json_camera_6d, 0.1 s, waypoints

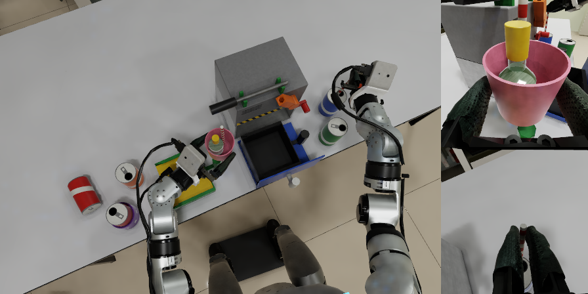R 330 -177 786, 7 -75 65, 97 19 12, 5. L -2 -1 759, 68 -63 38, 72 66 -20, 62. Camera 869, 0 -29 -96
{"right": {"position": [0.330, -0.177, 0.786], "rotation": [0.214, -0.628, -0.748, 0.974, 0.194, 0.116], "gripper": 0.005}, "left": {"position": [-0.002, -0.001, 0.759], "rotation": [0.121, -0.410, -0.904, 0.720, 0.663, -0.204], "gripper": 0.062}}

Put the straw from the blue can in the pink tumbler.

{"right": {"position": [0.327, -0.183, 0.746], "rotation": [0.142, -0.599, -0.788, 0.984, 0.170, 0.048], "gripper": 0.000}, "left": {"position": [-0.002, -0.001, 0.760], "rotation": [0.129, -0.405, -0.905, 0.719, 0.667, -0.196], "gripper": 0.021}}
